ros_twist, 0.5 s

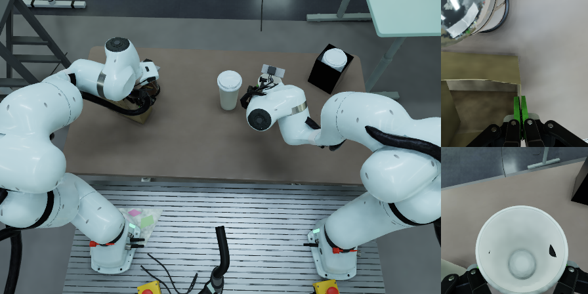R 496 -153 118, 77 -18 -62, -22 -98 1, 79. L 422 320 84, 0 0 -100, -31 -95 0, 4. Camera -249 10 1164, 43 1 -90, 3 -100 0

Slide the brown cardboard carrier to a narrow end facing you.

right_twist: {linear: {x: 0.001, y: 0.001, z: 0.001}, angular: {x: 0.00, y: 0.00, z: 0.00}}
right_gripper: {position: 0.079}
left_twist: {linear: {x: -0.114, y: 0.069, z: 0.000}, angular: {x: -0.01, y: -0.01, z: -0.18}}
left_gripper: {position: 0.019}
